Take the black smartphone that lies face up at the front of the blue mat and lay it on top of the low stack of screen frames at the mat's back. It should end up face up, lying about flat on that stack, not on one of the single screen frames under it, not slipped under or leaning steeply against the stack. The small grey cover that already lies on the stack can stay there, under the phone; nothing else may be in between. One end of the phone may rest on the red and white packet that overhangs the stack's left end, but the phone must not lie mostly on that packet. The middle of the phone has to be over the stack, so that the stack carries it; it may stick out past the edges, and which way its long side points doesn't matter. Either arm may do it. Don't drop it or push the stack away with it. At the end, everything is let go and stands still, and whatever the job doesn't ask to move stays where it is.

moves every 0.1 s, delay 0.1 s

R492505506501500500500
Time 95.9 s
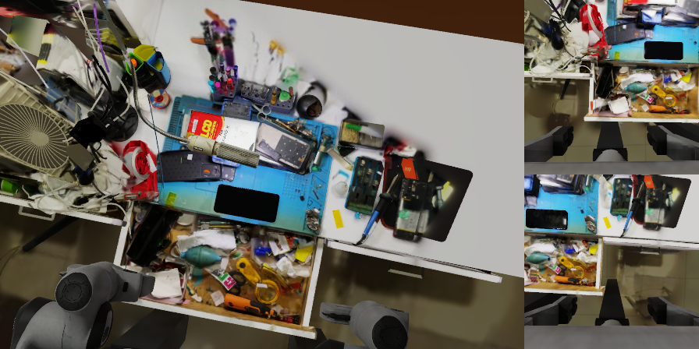C584 R557806194498600498599502485079e540717082 L408804218501600501599499483079e389718104

R484511512503500499500
R474518519504501499500
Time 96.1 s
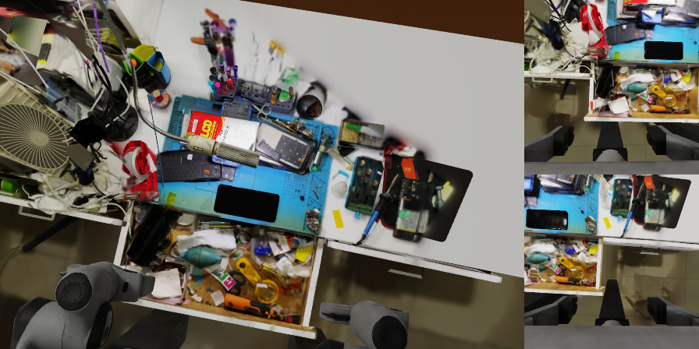C584 R556806195498600499599502485078e541717083 L408804218501600501599499483078e389718104

R466526524505501499500
R464529524504501500500
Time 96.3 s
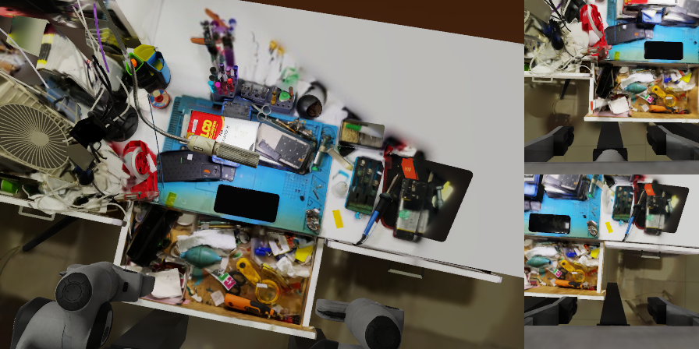C584 R553807197499600502599501485078e541716084 L408804218501600501599499483078e389718104

R464531525503501500500
R464531525503502501500
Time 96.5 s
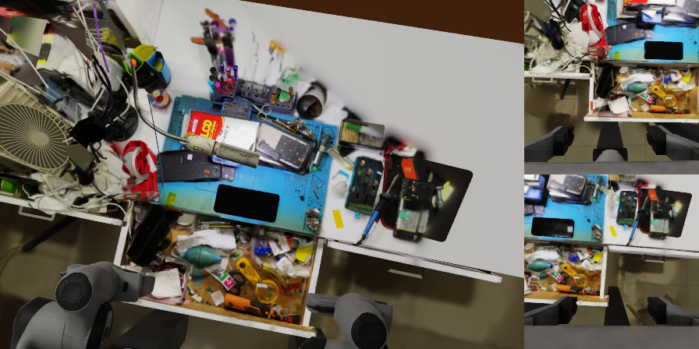C584 R548811201501600506599500485078e541715087 L408804218501600501599499483078e389718104

R463531526504502501500
R473524519502502501500
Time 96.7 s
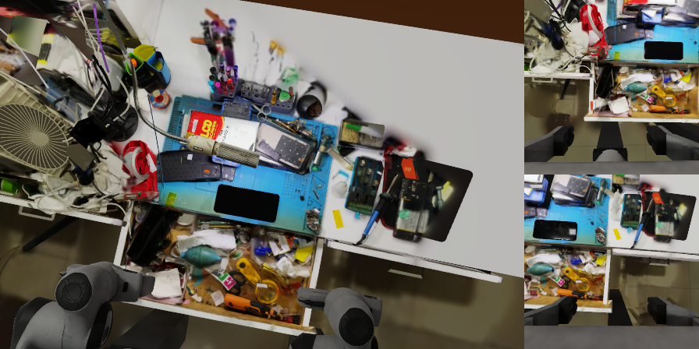C584 R543814205501600508599500485078e541713092 L408804218501600501599499483078e389718104

R472524520502502501500
R470524523503502501500
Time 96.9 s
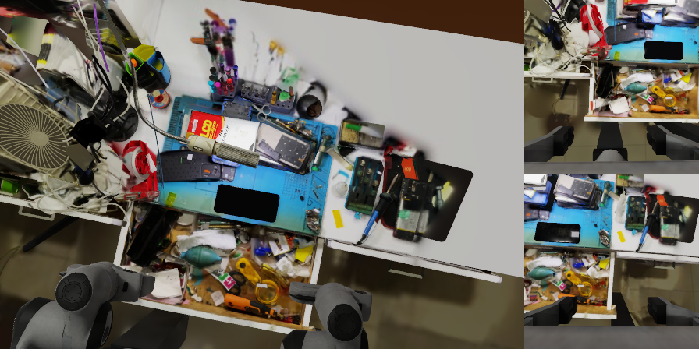C584 R539818207502599510599500485078e541712097 L408804218501600501599499483078e389718104

R465525527504502501500
R472521522
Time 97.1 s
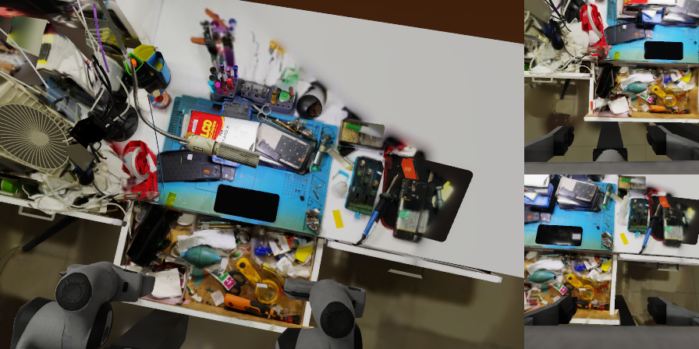C584 R536820210502599513599500484078e541712101 L408804218501600501599499483078e389718104

R471523523502501500500
R470524525503501500500
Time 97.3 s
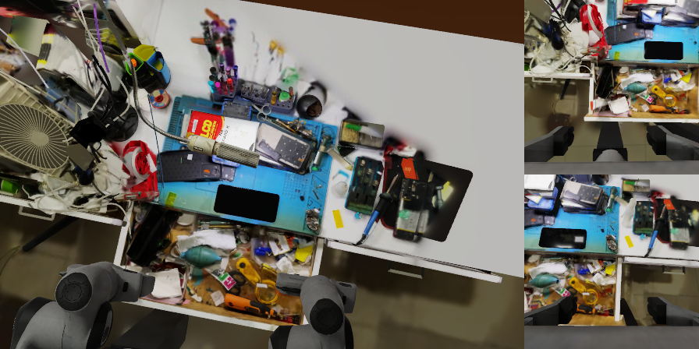C584 R531823213502599515599501484078e540711106 L408804218501600501599499483078e389718104

R467527529504501499500
R475523522
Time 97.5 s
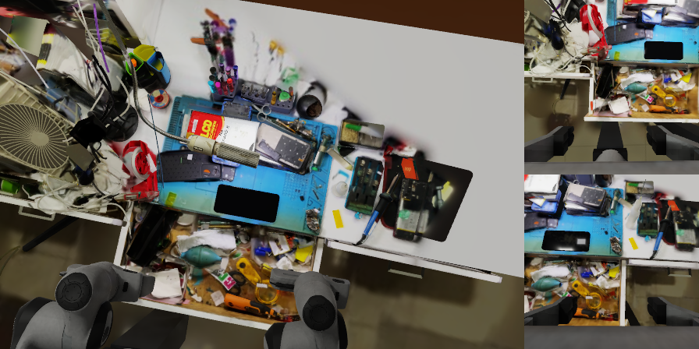C584 R527825216502598518599501483078e540711111 L408804218501600501599499483078e389718104

R475525524502501499500
R475525527503501499500
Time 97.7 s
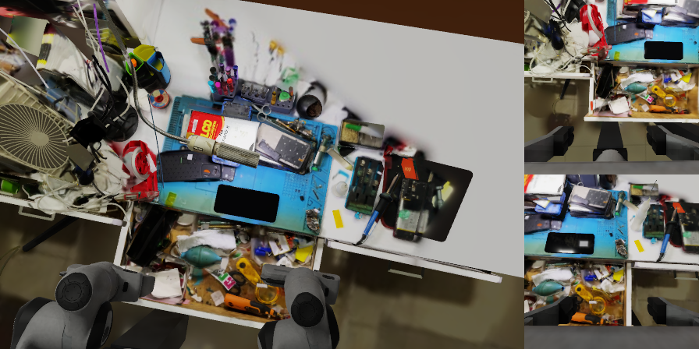C584 R522828219502598520599501483078e539711117 L408804218501600501599499483078e389718104

R471527530505501499500
R477523524503501500500
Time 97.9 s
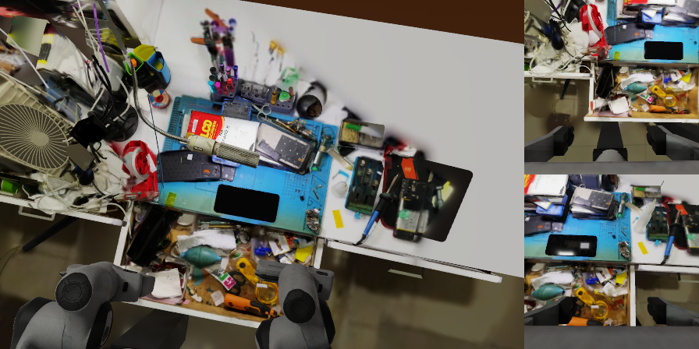C584 R518830222504597522599500483078e539711122 L408804218501600501599499483078e389718104

R475525525503500500500
R474525527503500500500
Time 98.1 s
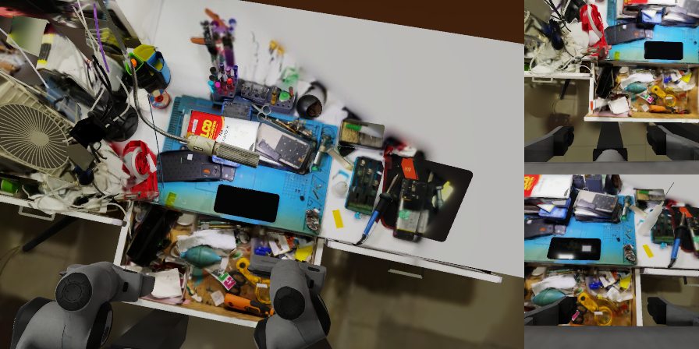C584 R514833225504597524598500483078e539712128 L408804218501600501599499483078e389718104

R469527530505501500500
R475523524503501501500
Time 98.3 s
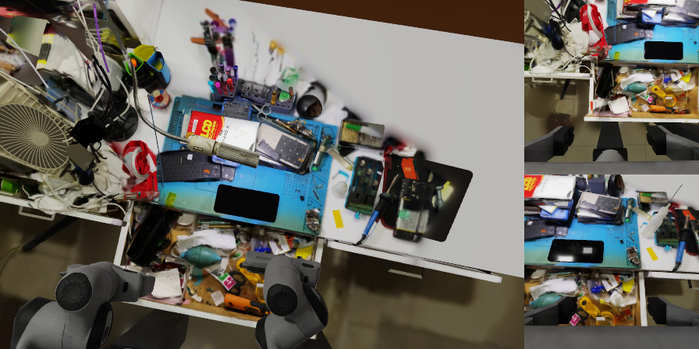C584 R511835228506596527598499483078e539713133 L408804218501600501599499483078e389718104

R473525524503501501500
R471526526503500500500
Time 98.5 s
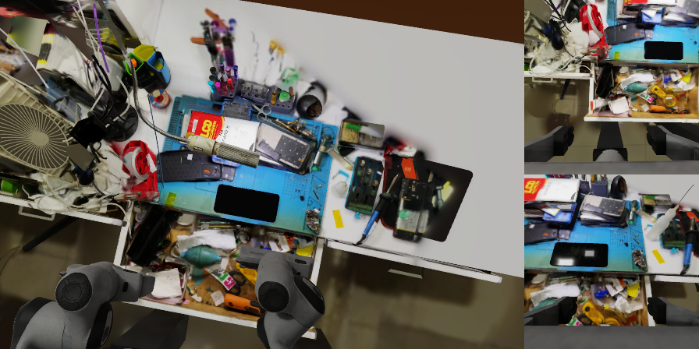C584 R507838231506595529598500482078e540715139 L408804218501600501599499483078e389718104

R468527528504500500500
R473523523
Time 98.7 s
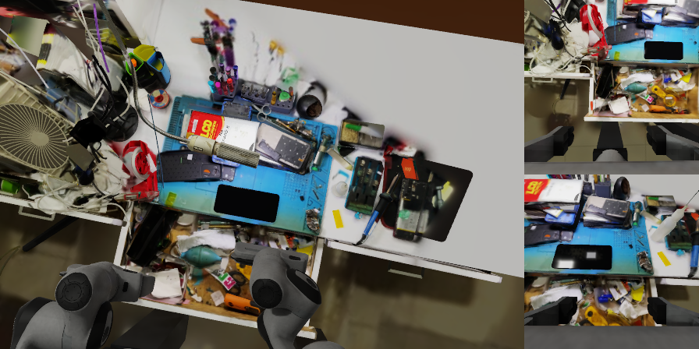C584 R503841234506595532598500482078e539717144 L408804218501600501599499483078e389718104

R476523522503500500500
R480521521
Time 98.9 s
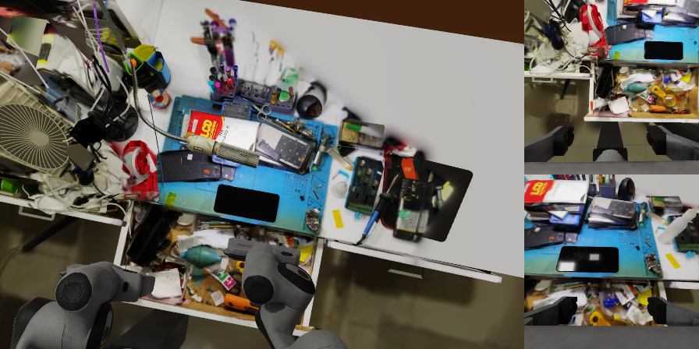C584 R499843237506594533598500482078e538719149 L408804218501600501599499483078e389718104

R483519519503500499500
R484518517
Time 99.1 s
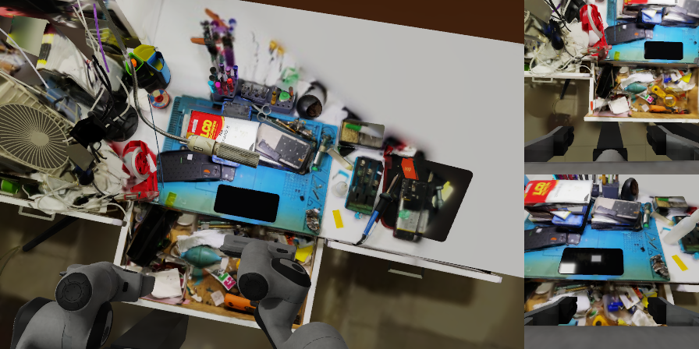C584 R496845240506594534598501482078e537721153 L408804218501600501599499483078e389718104

R487516515502500499500
R491513512
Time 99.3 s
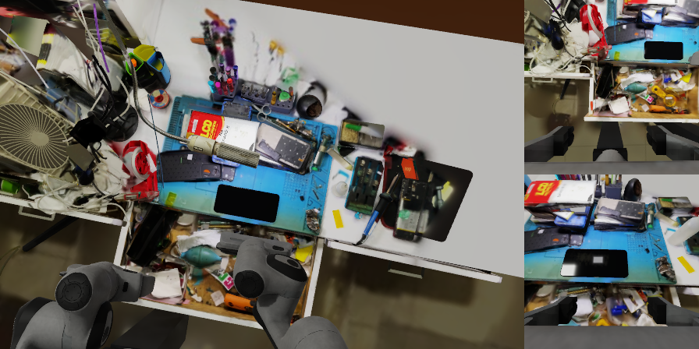C584 R494847241505593536598501482078e536723155 L408804218501600501599499483078e389718104

R493511510
R494511509502501498500
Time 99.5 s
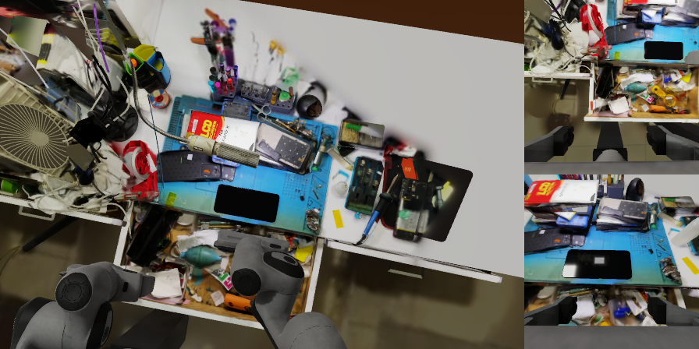C584 R492848243505593536598501482078e536724157 L408804218501600501599499483078e389718104

R494510509
R494511509
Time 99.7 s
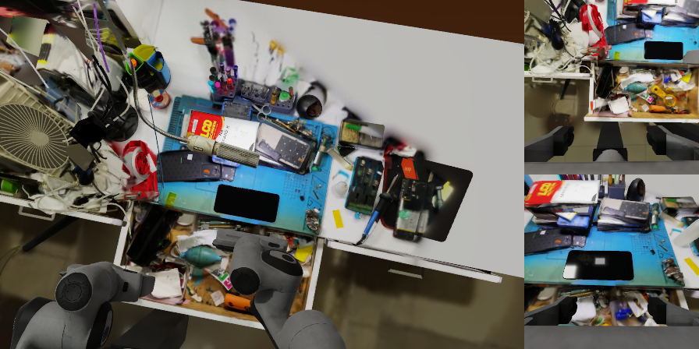C584 R491849244505593537598501482078e535724158 L408804218501600501599499483078e389718104

R493511509
R495511508
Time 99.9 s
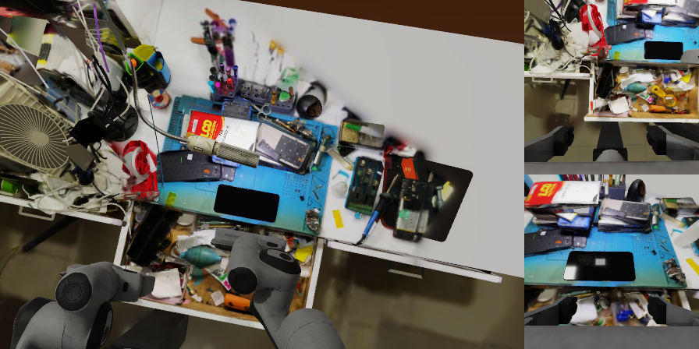C584 R490849244506593537598501481078e534725159 L408804218501600501599499483078e389718104

R497510507
R499508505
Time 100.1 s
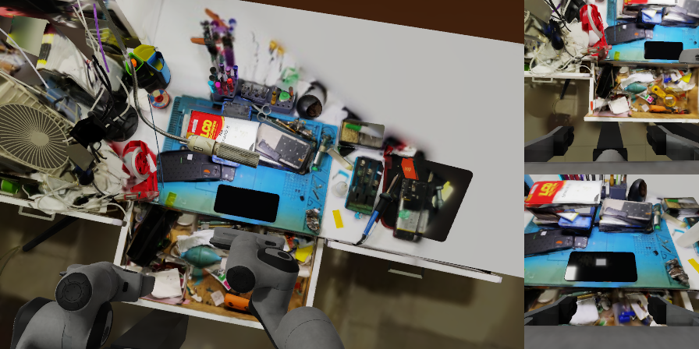C584 R489850245506593537598501481078e534726160 L408804218501600501599499483078e389718104

R500507504
R501506503
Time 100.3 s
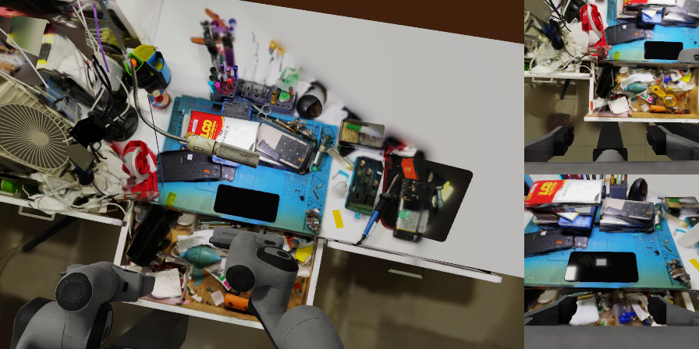C584 R489850245506593537598501481078e534726160 L408804218501600501599499483078e389718104

R501506503
R500506503
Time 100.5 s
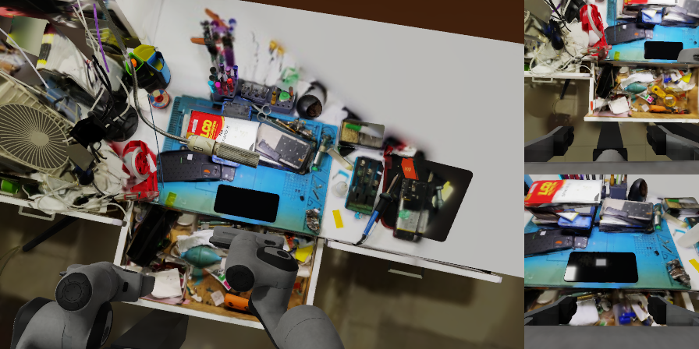C584 R489850245506592538598501481078e534726160 L408804218501600501599499483078e389718104

R500505502
R499503502
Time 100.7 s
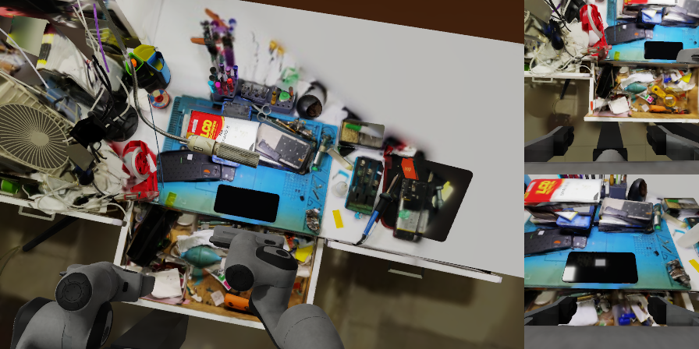C584 R489851246507592538598500481078e533727161 L408804218501600501599499483078e389718104

hold
hold
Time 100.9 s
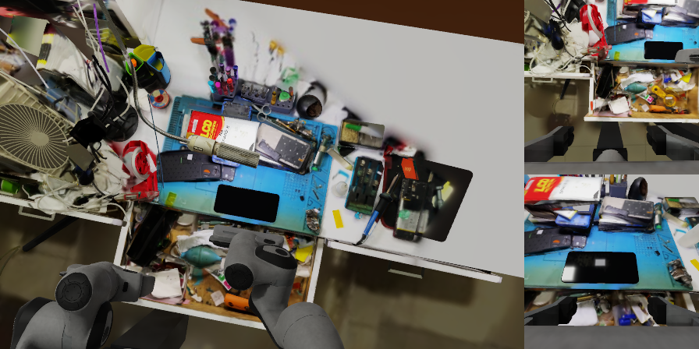C584 R489852246507592537598500481078e533727162 L408804218501600501599499483078e389718104

hold
R501498499
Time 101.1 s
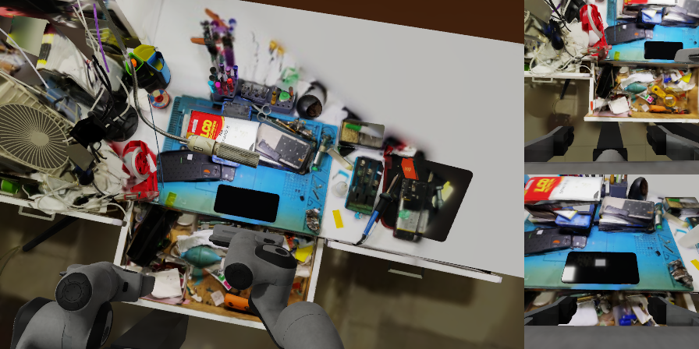C584 R489852246507592538598500481078e533727162 L408804218501600501599499483078e389718104

R501499499
R501499499
R501499499
R501499499
R501499499
R501499499
R501500503
R501502508501500500500
R501507521
R500512532
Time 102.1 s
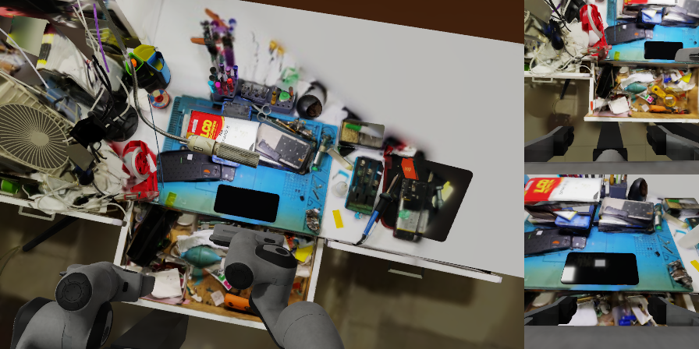C584 R490852247508592538598500481078e533728162 L408804218501600501599499483078e389718104

R499518543501500500500
R498524549
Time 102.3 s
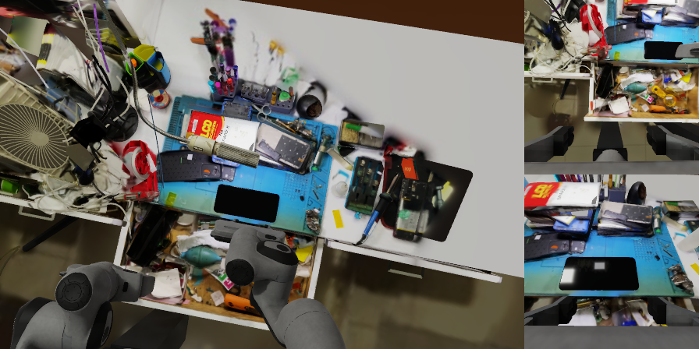C584 R490852251508592539598500480078e533729164 L408804218501600501599499483078e389718104

R497523543
R496525544
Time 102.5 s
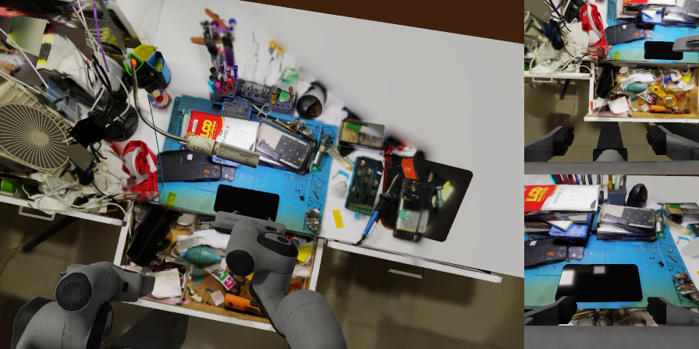C584 R491854257508591540598500479078e533732168 L408804218501600501599499483078e389718104

R496524545500498500500
R497521542
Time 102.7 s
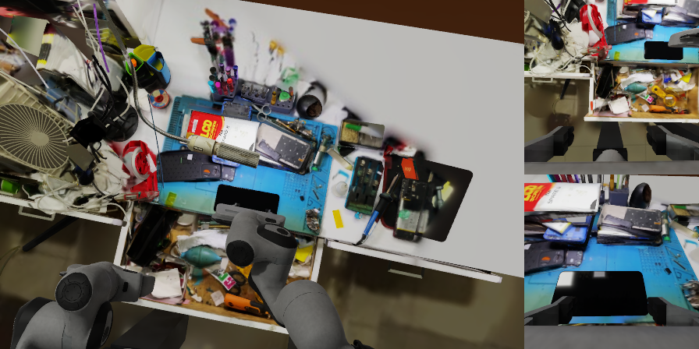C584 R491857263509591540598499480078e532736172 L408804218501600501599499483078e389718104

R498523545
R498525546
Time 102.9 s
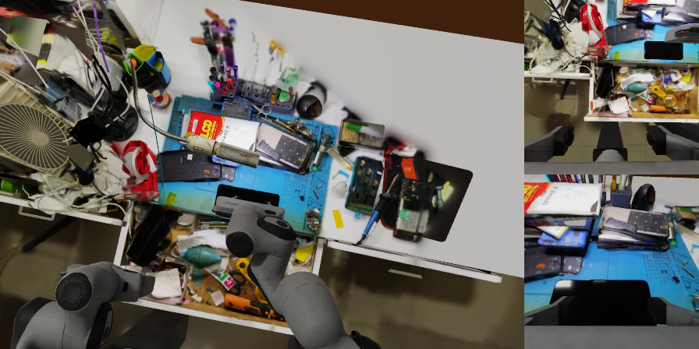C584 R491860268509591541598499480078e532740175 L408804218501600501599499483078e389718104

R498522538499500501500
R498523536
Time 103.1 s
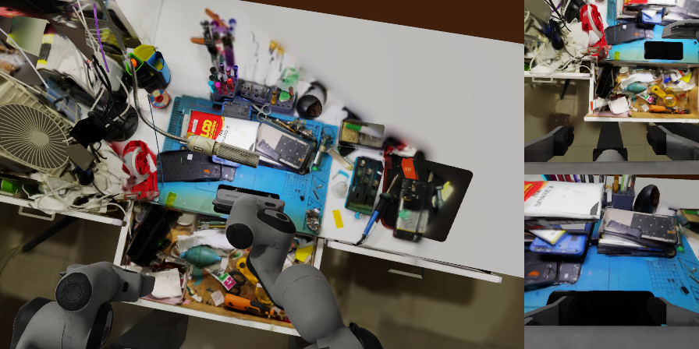C584 R491862274510590542598498481078e532744179 L408804218501600501599499483078e389718104

R498524534
R498525526
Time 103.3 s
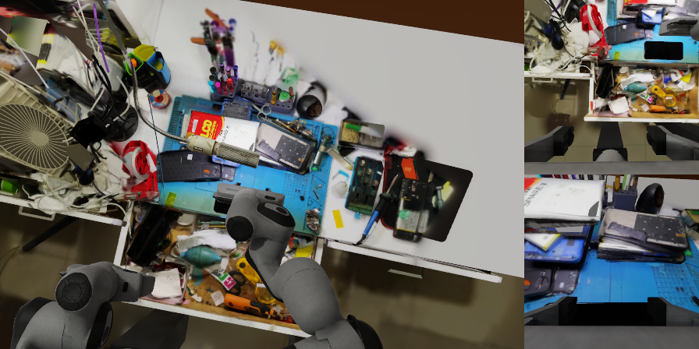C584 R491865279510590542598498480078e531749181 L408804218501600501599499483078e389718104

R497525520499499502500
R497526512
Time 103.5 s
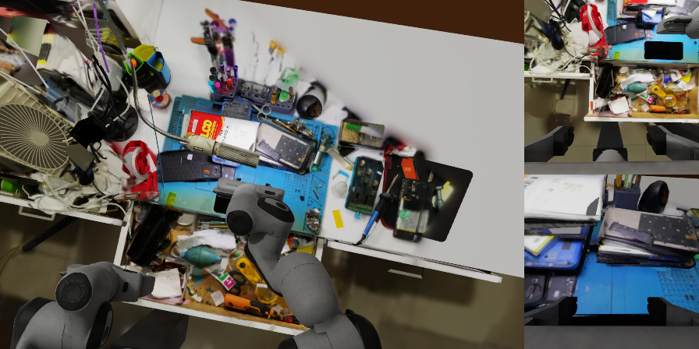C584 R491868282510590542598498480078e531752184 L408804218501600501599499483078e389718104

R497525506
R495521503
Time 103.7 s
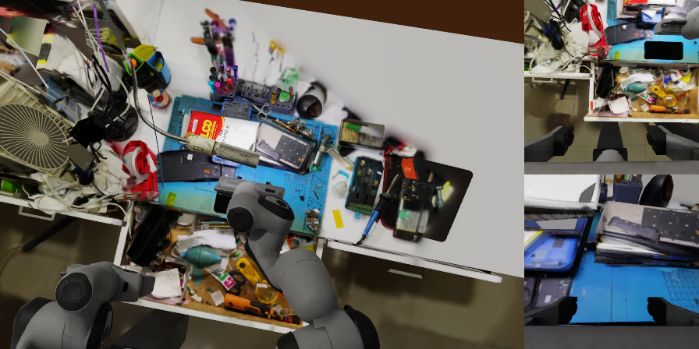C584 R492872283511590542598498480078e531755185 L408804218501600501599499483078e389718104

R494518502
R494514501
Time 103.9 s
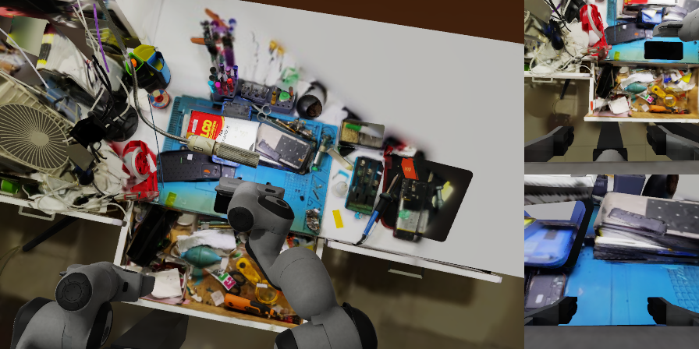C584 R492875283511590541598498480078e530757186 L408804218501600501599499483078e389718104

R495512500
R495507497
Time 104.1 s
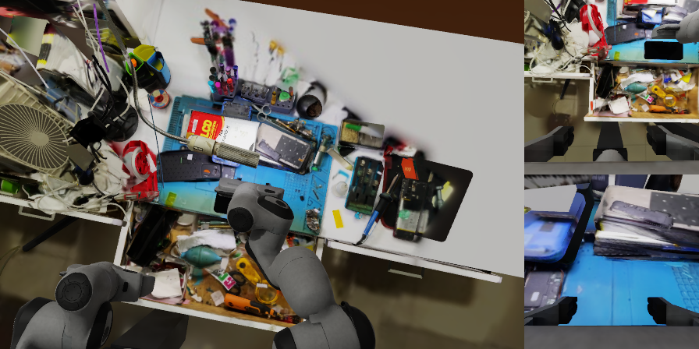C584 R492876282510591541598497481078e529758186 L408804218501600501599499483078e389718104

R494503493
R493499486
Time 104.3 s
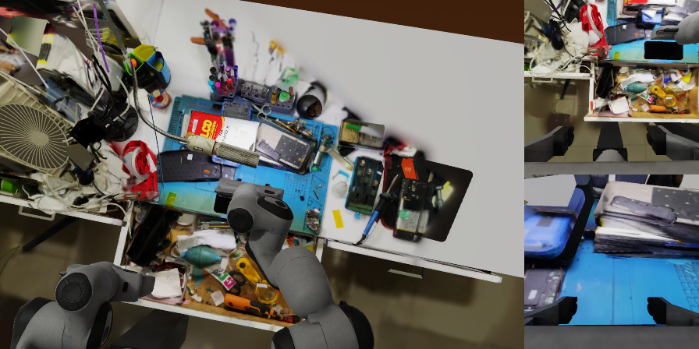C584 R491877282510591541598498481078e529759186 L408804218501600501599499483078e389718104

R493497479
R494496471
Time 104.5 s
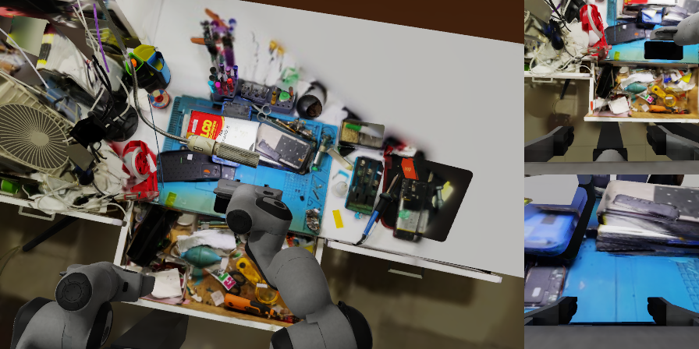C584 R490878281510590542598498481078e528759186 L408804218501600501599499483078e389718104

R495495466
R496495464
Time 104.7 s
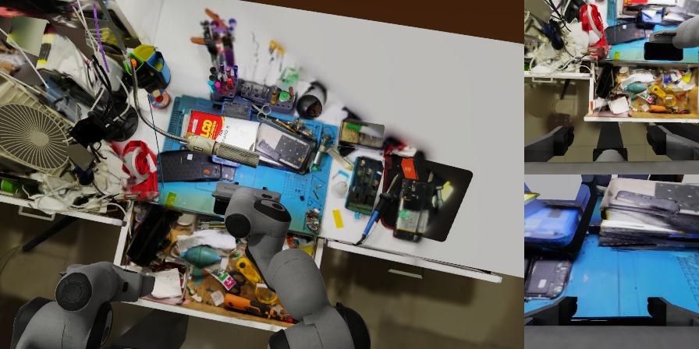C584 R489878279509590542598499481078e527758185 L408804218501600501599499483078e389718104

R497495465
R499495471
